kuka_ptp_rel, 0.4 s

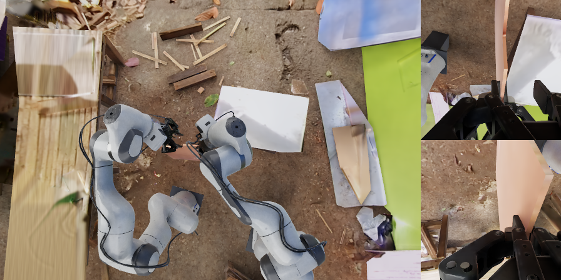R joints 28 -3 16 -100 27 103 -61, 329 219 685, -23 38 -89, -96 -21 16, 7. L joints -14 -36 27 -116 -13 77 80, 329 295 743, -2 -47 -88, 97 21 -14, 45. Camera 287 88 1794, 7 8 -99, 28 -96 -6

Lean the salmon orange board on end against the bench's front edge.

R: PTP_REL {A1 0.09, A2 0.03, A3 -0.11, A4 -0.02, A5 0.05, A6 0.01, A7 -0.01}
R: GRIP(0.2)
L: GRIP(44.9)
